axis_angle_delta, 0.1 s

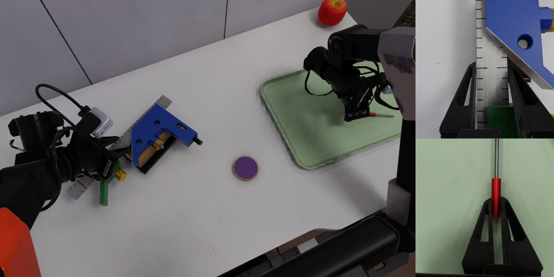R 276 -432 19, -32 -56 -76, -86 50 -1, 8. L 408 162 81, 34 -63 -70, -88 -47 0, 30. Camera 91 90 687, 38 -17 -91, -40 -92 0

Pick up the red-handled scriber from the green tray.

right gripper: 0.0
left position: 0.0 -0.1 0.9; rotation: -0.21 -0.97 -0.07 0.8; gripper: 0.0
